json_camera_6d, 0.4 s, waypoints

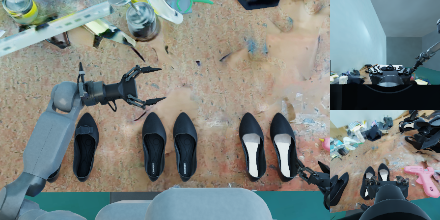R 475 169 1240, -11 -46 88, 96 17 21, 88. L -9 -79 1108, 98 -16 -8, 14 97 -19, 89. Camera 1388, 0 -20 -98
{"right": {"position": [0.475, 0.169, 1.240], "rotation": [0.250, -0.871, -0.423, 0.961, 0.172, 0.215], "gripper": 0.088}, "left": {"position": [-0.009, -0.079, 1.108], "rotation": [-0.108, -0.176, -0.978, 0.145, 0.971, -0.191], "gripper": 0.089}}

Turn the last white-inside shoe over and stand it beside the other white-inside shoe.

{"done": true}
